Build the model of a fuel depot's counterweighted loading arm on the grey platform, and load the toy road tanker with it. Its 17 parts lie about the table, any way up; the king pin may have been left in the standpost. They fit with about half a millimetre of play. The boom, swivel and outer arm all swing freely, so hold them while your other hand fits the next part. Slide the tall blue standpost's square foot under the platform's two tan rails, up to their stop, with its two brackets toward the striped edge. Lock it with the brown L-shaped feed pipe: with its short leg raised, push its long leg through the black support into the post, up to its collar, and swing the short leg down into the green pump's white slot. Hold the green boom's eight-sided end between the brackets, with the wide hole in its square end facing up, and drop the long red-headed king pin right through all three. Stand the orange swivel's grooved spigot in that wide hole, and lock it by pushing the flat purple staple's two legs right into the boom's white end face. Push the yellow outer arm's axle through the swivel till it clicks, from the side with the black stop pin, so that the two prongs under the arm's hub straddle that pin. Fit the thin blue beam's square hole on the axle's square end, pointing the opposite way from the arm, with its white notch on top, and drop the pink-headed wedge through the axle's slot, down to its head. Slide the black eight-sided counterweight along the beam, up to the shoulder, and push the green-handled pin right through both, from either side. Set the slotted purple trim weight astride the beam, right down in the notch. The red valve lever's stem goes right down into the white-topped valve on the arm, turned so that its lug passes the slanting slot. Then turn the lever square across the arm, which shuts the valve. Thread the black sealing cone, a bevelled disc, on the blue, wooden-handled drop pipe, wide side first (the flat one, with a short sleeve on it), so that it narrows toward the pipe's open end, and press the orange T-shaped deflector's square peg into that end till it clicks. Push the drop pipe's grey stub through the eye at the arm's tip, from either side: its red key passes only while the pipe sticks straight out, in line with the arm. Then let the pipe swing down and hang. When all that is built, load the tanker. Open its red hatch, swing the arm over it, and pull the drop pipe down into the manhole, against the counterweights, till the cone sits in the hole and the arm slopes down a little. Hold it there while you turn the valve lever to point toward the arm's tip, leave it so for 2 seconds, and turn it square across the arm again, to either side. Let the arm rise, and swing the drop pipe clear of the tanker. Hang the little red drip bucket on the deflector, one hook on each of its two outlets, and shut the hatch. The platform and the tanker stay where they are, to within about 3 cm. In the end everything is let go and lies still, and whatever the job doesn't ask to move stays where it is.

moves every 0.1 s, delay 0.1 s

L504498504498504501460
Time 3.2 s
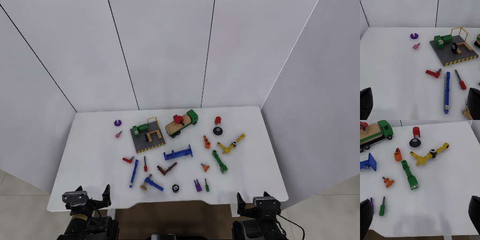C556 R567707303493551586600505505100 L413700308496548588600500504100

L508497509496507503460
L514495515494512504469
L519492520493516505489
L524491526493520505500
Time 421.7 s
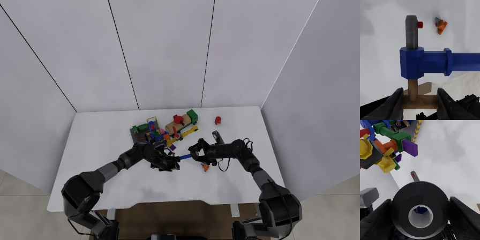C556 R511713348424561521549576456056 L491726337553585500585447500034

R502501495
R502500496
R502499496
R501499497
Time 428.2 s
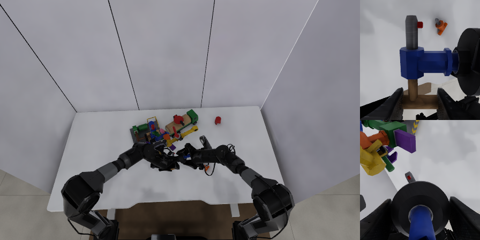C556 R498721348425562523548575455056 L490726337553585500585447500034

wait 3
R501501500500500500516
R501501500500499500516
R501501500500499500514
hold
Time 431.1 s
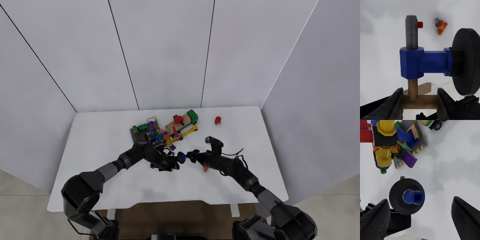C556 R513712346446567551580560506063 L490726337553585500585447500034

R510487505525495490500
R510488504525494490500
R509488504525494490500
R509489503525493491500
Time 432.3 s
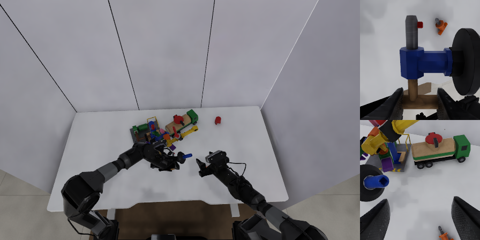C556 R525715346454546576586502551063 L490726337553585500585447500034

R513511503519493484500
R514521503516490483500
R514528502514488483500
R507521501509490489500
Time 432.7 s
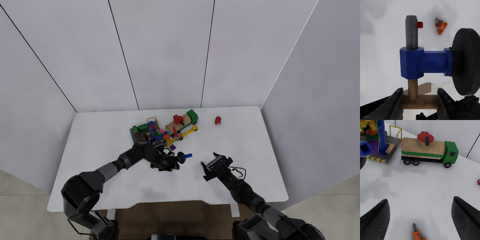C556 R530722347457544579581479556063 L490726337553585500585447500034

R504522499504490493500
R506526500500491496500
R508533499498489496500
R506536497495488500500
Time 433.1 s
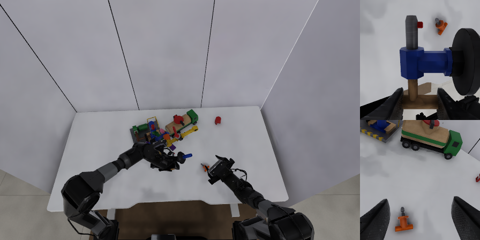C556 R536734348455549575571469563063 L490726337553585500585447500034

R505536496492489504500
R504533495490490506500
R500519496494493506500
R498515498495494508500
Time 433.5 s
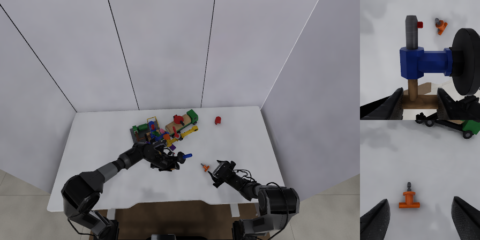C556 R539746346449556565566477572063 L490726337553585500585447500034

R499512502495496510500
R500512503495496510500
R499509502496496509500
R497504502498497508500
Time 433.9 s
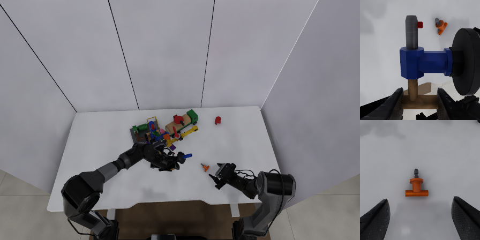C556 R540753345443558558565488575063 L490726337553585500585447500034

R497502502498498508500
R497501503499498508500
R498502503499498508500
R497501502499498508500
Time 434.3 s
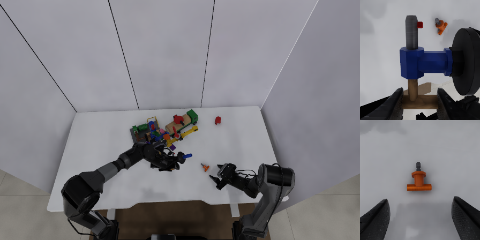C556 R541756345440558555564495576063 L490726337553585500585447500034

R497501502499498508500
R497500502499498507500
R497498503500498506500
R496495503501499505500
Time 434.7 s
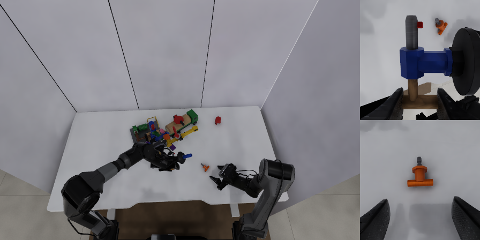C556 R542759344436557552564501577063 L490726337553585500585447500034

R496494503502499504500
R496493503502499504500
R496493503502499503500
R496493503502499503500
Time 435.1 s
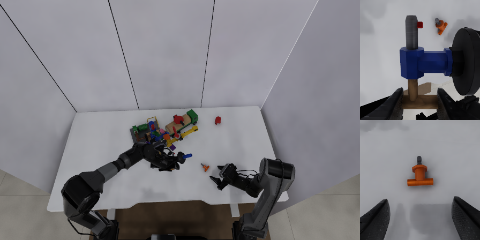C556 R542759345436556552564501577063 L490726337553585500585447500034

R497495502502499503500
R497496502
R498498501
hold
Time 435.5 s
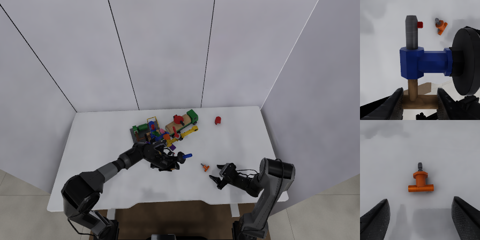C556 R541758345434553553563502578063 L490726337553585500585447500034

hold
hold
R493505505500500500487
R487510509500500500487
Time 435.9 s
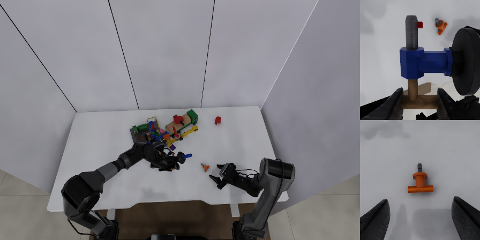C556 R540758345433553552563502578060 L490726337553585500585447500034

R489509509500501499494
R491508511
R491508511
R491508511
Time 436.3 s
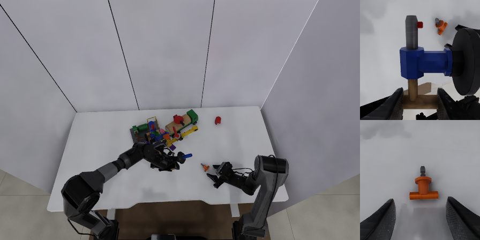C556 R536761348433554552562503578051 L490726337553585500585447500034

R495505508
R496504507
R495504506
R494505506
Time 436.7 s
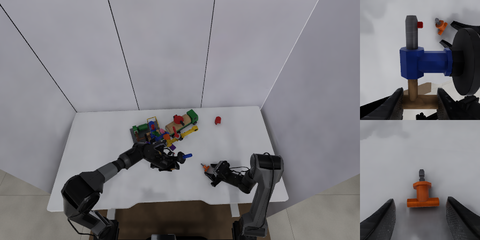C556 R534763350433554552563503578051 L490726337553585500585447500034

R496504506
R497504506
R496504506
R496503505
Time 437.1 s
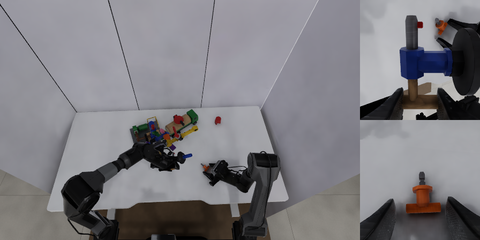C556 R532764351434554552563503578051 L490726337553585500585447500034

R498502504
R500501503
R501500502
hold
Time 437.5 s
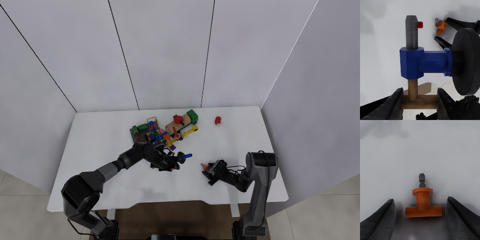C556 R532765352434554552563503578051 L490726337553585500585447500034

hold
hold
R500499502
hold
hold
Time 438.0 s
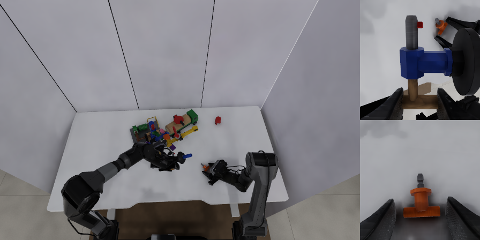C556 R532765352434554552563502578051 L490726337553585500585447500034

R500500500501500500481
R500500500500500500481
R500500500500500500490
hold
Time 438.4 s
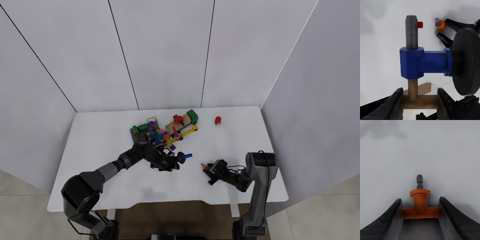C556 R532765353434554553563501578035 L490726337553585500585447500034

hold
hold
R500500500500500500465
hold
R500500500500500500466
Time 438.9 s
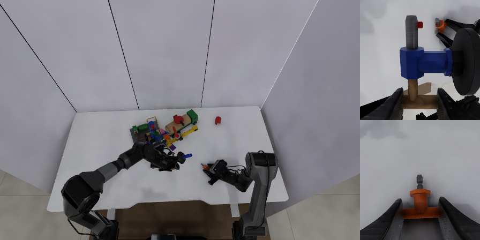C556 R532765353434554553563501578035 L490726337553585500585447500034

R500500500500500500466
R500500500500500500466
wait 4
R500491499501499499490
R499481498
R498471498505497495490
R497468495508494492490
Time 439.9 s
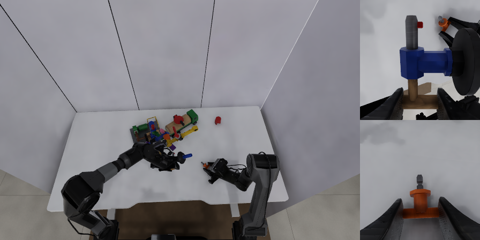C556 R532759355435552555563497578035 L490726337553585500585447500034

R497472492511492488490
R498477491513491486490
R498480491514490485490
R498480492515490484490
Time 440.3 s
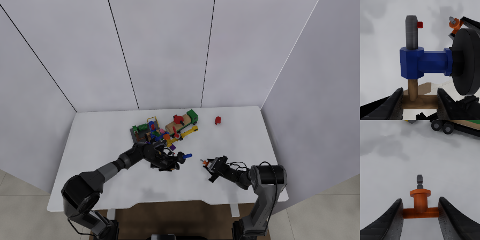C556 R531750354437553557555478581035 L490726337553585500585447500034

R498480493516490484490
R498481492516490484490
R498482493516491485490
R498482494516491485490
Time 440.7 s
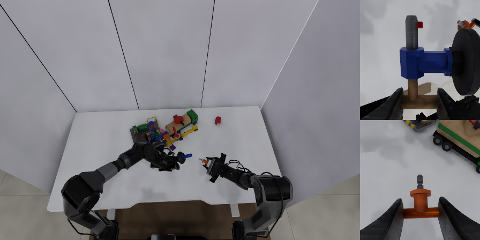C556 R529742353438552559539455580035 L490726337553585500585447500034

R499481495516491485490
R500480495516492485490
R499480495516492485490
R499480495516491484490
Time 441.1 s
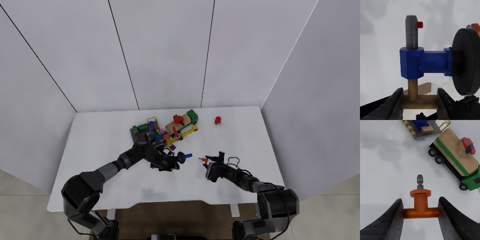C556 R528735352440550562523436573035 L490726337553585500585447500034

R499480496516491484490
R499479497517491484490
R498478498518491485490
R498477499518491485490
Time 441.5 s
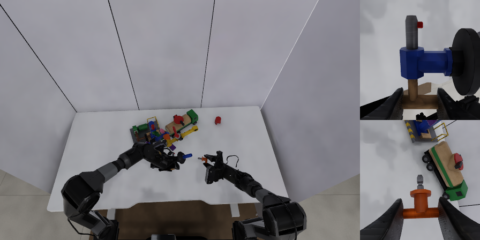C556 R527728350441549565504422562035 L490726337553585500585447500034

R498476499518491485490
R498476499518491485490
R499476499518491485490
R499476499518491485490
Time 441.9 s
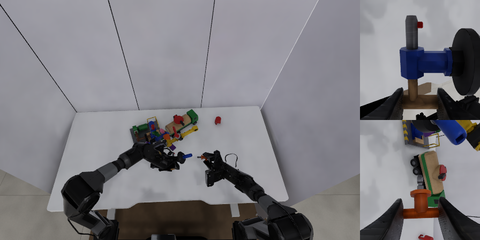C556 R525721350441545567485412546035 L490726337553585500585447500034

R499476499518491485490
R498476499518491484490
R498476499518492484490
R499475499518492484490
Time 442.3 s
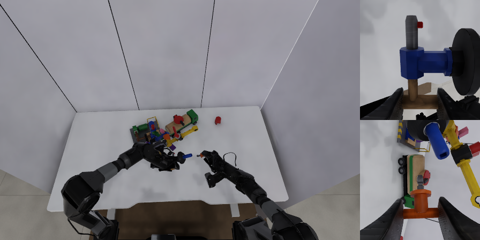C556 R524714349441542569469409529035 L490726337553585500585447500034

R499476499518492485490
R497477499518492485490
R495485500514494489490
R495491501509497492490
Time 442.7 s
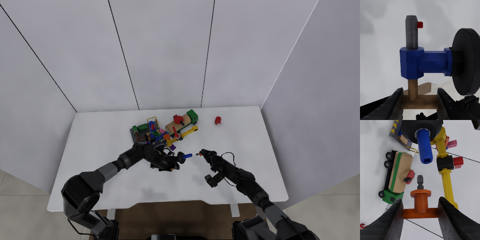C556 R522708348439539569453412509035 L490726337553585500585447500034

R495496501506499495490
R495497502504500497490
R498498503503501498490
R501499503
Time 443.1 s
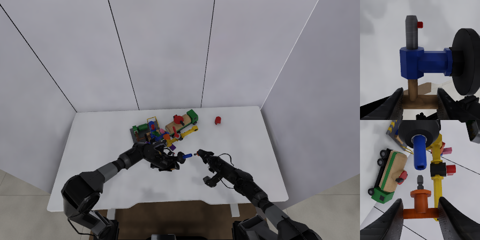C556 R519706348439537570448415500035 L490726337553585500585447500034

R502500503
R502501503
R502501503
R503501503
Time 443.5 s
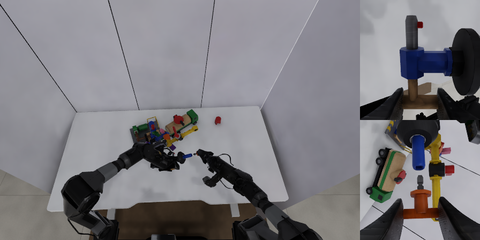C556 R519706348439537570447415499035 L490726337553585500585447500034

R502500503
R501500502
hold
hold
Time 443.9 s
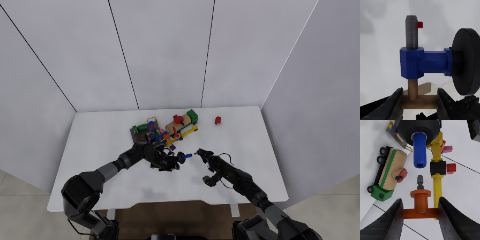C556 R520706349440538571447415500035 L490726337553585500585447500034

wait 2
R498501500
R495502499
R494503498499499500490
R494504498
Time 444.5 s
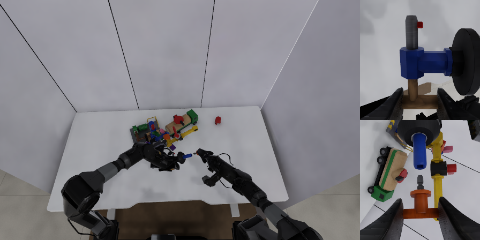C556 R519706349440538571447415500035 L490726337553585500585447500034

R496503499
R497501499
hold
hold
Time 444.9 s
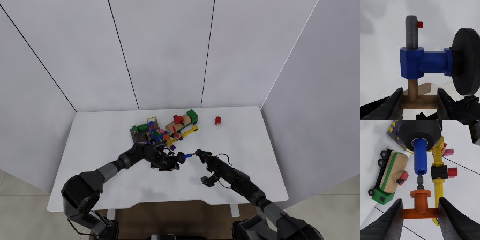C556 R518707348440538570447415501035 L490726337553585500585447500034

hold
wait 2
R500500500500501500490
R499501500
R498502500
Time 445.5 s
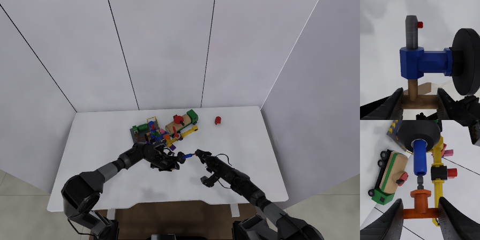C556 R517707348440538570447415501035 L490726337553585500585447500034

R498503500
R498503499
R497503499
R497504499
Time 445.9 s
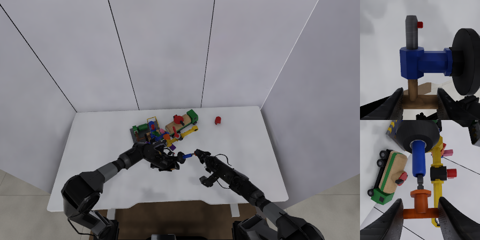C556 R517707348440538571447415501035 L490726337553585500585447500034

R497505499
R496505499
R495505499
R494505499
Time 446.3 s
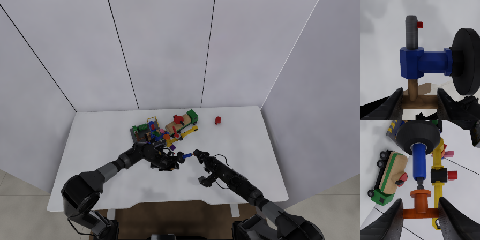C556 R515708349441538571447415501035 L490726337553585500585447501034

R494505499
R494504499
R496503499
R497502498 L501499499
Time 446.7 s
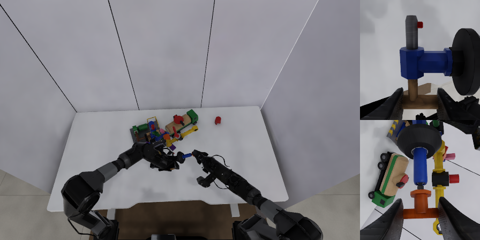C556 R514709349441539571447415502035 L490726337553585500585447501034

R497501498 L502498499
R497501498 L502498499
R497501498 L502498499
R497501498 L502498499
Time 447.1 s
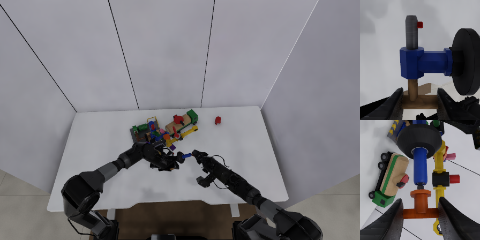C556 R514709349441539571447416502035 L490726337553585500585447501034

R498501498 L502498499
R498501498 L502499499
R498501498 L502499499
R498501498 L501499499
R500500500500500500490 L501499499
L501499499
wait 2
R497503499500499500490 L503497500
R494506498499497500490 L504495501501500498490
R492508497499496500490 L505493501502500498490
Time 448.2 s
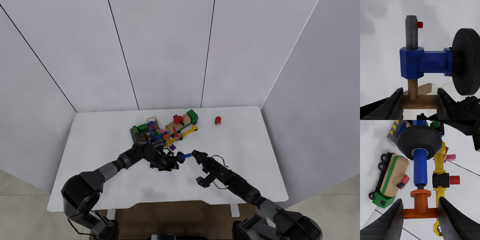C556 R513710348441539570447415502035 L490726337553585500585447501034

R494507498499497501490 L505493502
R496506497499497500490 L507490503502500497490
R495506495499496499490 L509487503503500496490
R495506495499496498490 L510486503504500495490
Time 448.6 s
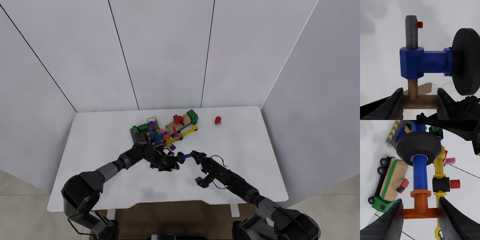C556 R512711348439539569448415502035 L490726337553585500585447501034

R495506494500496498490 L512484504504500494490
R494506494500496498490 L514481505505501494490
R494506494500496498490 L515480505505501493490
R493507493500496498490 L516478505506501493490
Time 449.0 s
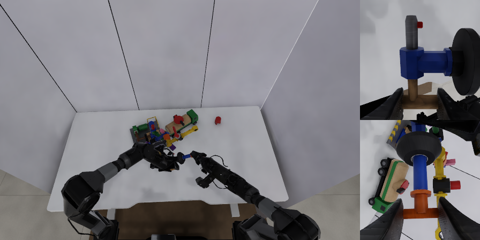C556 R512711348439539569448415502035 L490726337552585499585448501034

R493508492500496498490 L518476505506501492490
R492508491500495497490 L519475505507501492490
R492509490499495497490 L519474505507501491490
R492509490499495497490 L519474505507501491490
R492509491499495497490 L519475506507502491490
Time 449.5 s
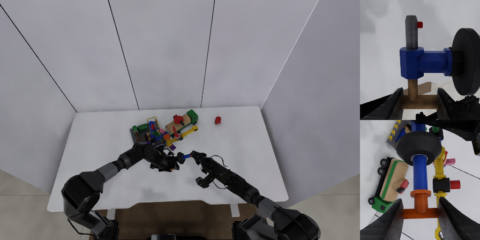C556 R512711348439539569448415502035 L490726336552585499585448502034

R492509490499495497490 L519475506507502492490
R492509490499495497490 L519475506507502492490
R492509491499495497490 L519474506507502491490
R492509491499495497490 L519474506508502491490
R492509491499495497490 L519475506508502491490
R492509491500495497490 L519475506508502491490
R492509491500495497490 L519475506508502491490
R492509491500495497490 L519475506508502491490
R494506493500496498490 L514480505506501493490
R495504495500497499490 L511485505505501495490
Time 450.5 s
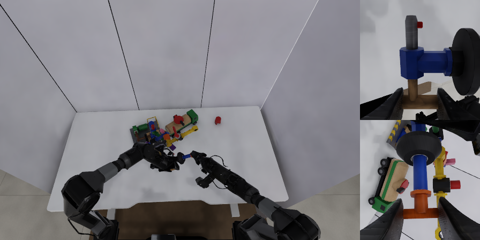C556 R512711348439539569448415502035 L490726336552585499585448502034

R496502496 L508488505505501496490
R496502497 L508488505505501496490
R497501498501498499490 L506491505504501497490
R498499499 L504492505503500497490
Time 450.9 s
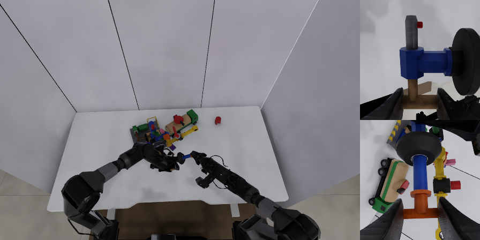C556 R512711348439539569448415502035 L490726336552585499585448502034

R498498500502499500490 L503494505503500498490
R499497501 L501496505
R499497501502500500490 L499498505502500499490
R500497502 L499498505
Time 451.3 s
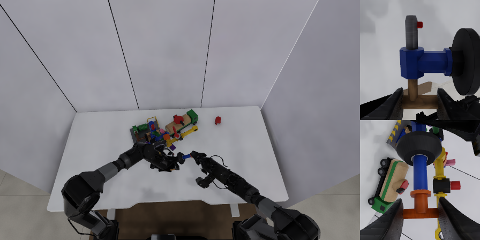C556 R512711348439539569448415502035 L490726336552585499585448501034

R500498502 L499498504
L500498504
L500498503
L500498503
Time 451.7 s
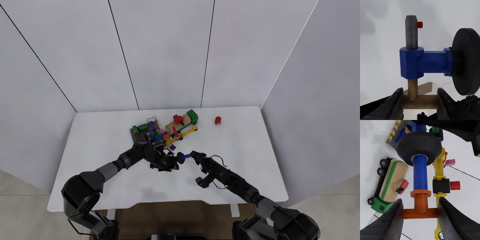C556 R512711348438539569448415501035 L490727337552585499585448501034

L500498503
L500498503
R500499502 L500498503
L500498503
L500498503
R500499501 L500498503
R500500501 L500498503
R500500501500500500517 L500498503
R500500501500500500517 L500498503
R500500501500500500514 L500498502
R503499502 L497500504499496501490
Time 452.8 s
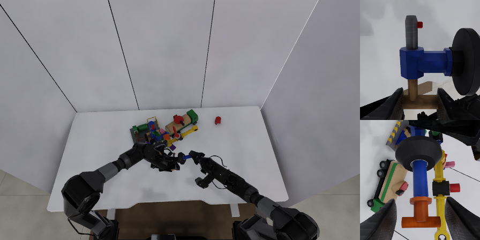C556 R511712348438539568448415501050 L491726336554584499584446497034

R504498502 L495501504499496501490
R503499501 L496501504499497501490
R503499501 L496502503
R502498501 L497502502
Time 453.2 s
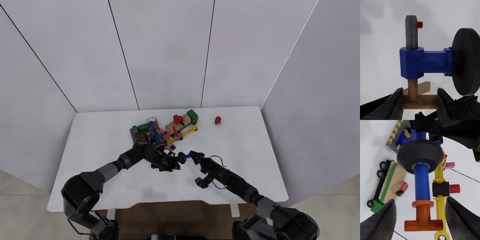C556 R511712348438539568448415501050 L491726336554584499584446500034

R502499501 L497501502
R502499501 L498501501
hold
hold
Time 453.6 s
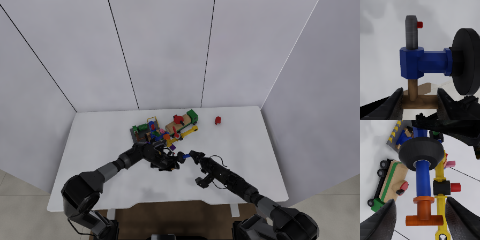C556 R512712348438539568448415501050 L490726337553584500584447500034

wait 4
R505497494
R509493489
R515492485502500498500
R519494483503499496500
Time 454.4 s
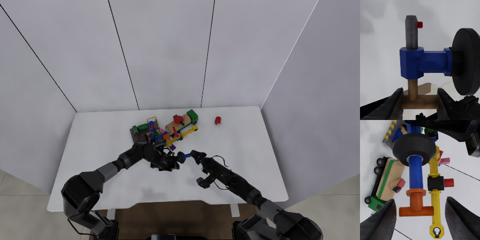C556 R514707346438536569449414499050 L490726337553585500585447500034

R519495486506498494500 L504499502500497500490
R517495489509497493500 L507497504499494500490
R515496492511497492500 L513493508499488499490
R513495492512497493500 L518491510499485498490
